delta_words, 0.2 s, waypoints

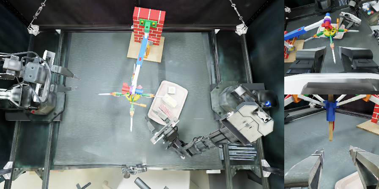R 45 771 90, -66 3 75, 75 -4 67, 37. L -210 537 166, 81 58 -5, -17 14 -98, 21. Camera 877, 1 97 23, 100 -1 0

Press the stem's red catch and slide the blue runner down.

R left 25 away 20 tipaway 1 ccw 1 tipleft 3 open 1 L right 3 down 2 near 2 tipaway 0 open 1
